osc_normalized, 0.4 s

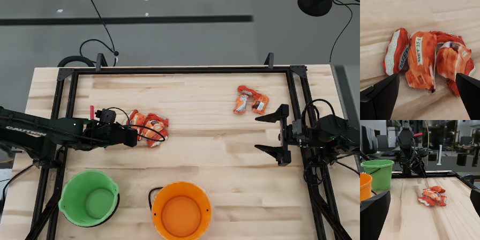R 24 -217 205, 10 99 1, 99 -10 3, 80. L 88 202 87, 51 -43 -75, -34 -89 29, 55. Camera -288 21 1040, 39 0 -92, -1 -100 0

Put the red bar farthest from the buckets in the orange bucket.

[0.000, 0.000, 0.000, 0.000, 0.000, 0.000, -1.00, 0.011, -0.003, -0.021, -0.006, -0.006, 0.001, -0.38]
